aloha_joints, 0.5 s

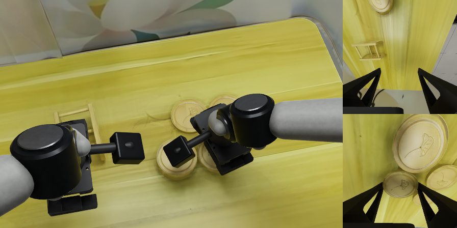R joints -48 33 -81 -100 -16 45 -55, 386 -63 28, 2 1 -100, 96 28 2, 78. L joints -55 73 -74 -140 -8 58 -57, 317 194 173, 4 3 -100, -100 -2 -4, 89. Camera 30 92 868, 47 -8 -88, -17 -98 0
[-0.955, 1.276, -1.295, -2.448, -0.132, 1.014, -0.994, 0.99, -0.844, 0.574, -1.406, -1.748, -0.283, 0.790, -0.955, 0.87]

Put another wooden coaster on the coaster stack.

[-0.955, 1.276, -1.295, -2.448, -0.132, 1.014, -0.994, 0.99, -0.960, 0.482, -1.424, -1.784, -0.272, 0.821, -1.078, 0.68]
